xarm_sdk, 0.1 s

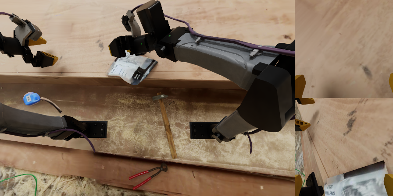R 330 111 202, 12 86 -49, 53 -48 -70, 93. L 342 424 184, 39 -46 -80, -78 -63 -1, 93. Camera 59 -3 616, 17 1 -98, 1 -100 -1
right.set_servo_cartesian([329.6, 111.2, 201.7, -125.1, -30.7, 11.9])
right.set_gripper_position(848)
left.set_servo_cartesian([342.0, 424.3, 184.3, -179.0, -37.1, -51.9])
left.set_gripper_position(846)

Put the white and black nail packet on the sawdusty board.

right.set_servo_cartesian([309.8, 108.2, 202.9, -126.0, -29.6, 11.3])
right.set_gripper_position(850)
left.set_servo_cartesian([337.5, 417.3, 193.5, -180.9, -39.6, -51.1])
left.set_gripper_position(850)
